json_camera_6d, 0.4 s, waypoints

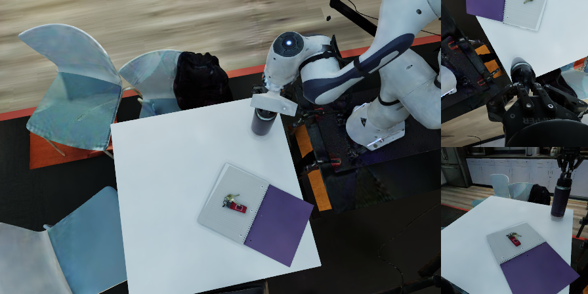R 170 -156 1039, 2 27 96, -97 -23 9, 23. Camera 1244, 0 -27 -96
{"arm": {"position": [0.170, -0.156, 1.039], "rotation": [-0.248, 0.934, -0.258, -0.968, -0.233, 0.088], "gripper": 0.023}}

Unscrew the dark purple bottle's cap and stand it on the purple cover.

{"arm": {"position": [0.174, -0.149, 1.044], "rotation": [-0.235, 0.936, -0.264, -0.972, -0.226, 0.063], "gripper": 0.000}}
